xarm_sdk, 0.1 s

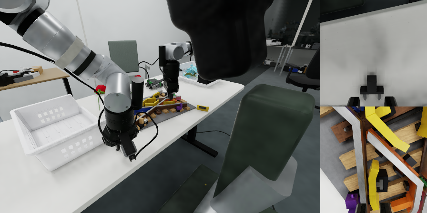R 216 -85 86, 0 0 -100, 85 -53 0, 16. L 111 311 57, 21 -5 -98, 19 98 0, 28. Camera -295 509 447, 62 -62 -48, -70 -71 0
right.set_servo_cartesian([216.0, -84.6, 86.4, 179.9, 0.2, 58.3])
right.set_gripper_position(153)
left.set_servo_cartesian([111.4, 311.0, 57.1, -179.7, 12.5, 168.9])
left.set_gripper_position(265)

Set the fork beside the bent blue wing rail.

right.set_servo_cartesian([215.8, -84.4, 86.3, 180.0, 0.2, 58.3])
right.set_gripper_position(149)
left.set_servo_cartesian([113.1, 310.3, 47.2, -180.2, 11.0, 169.3])
left.set_gripper_position(274)
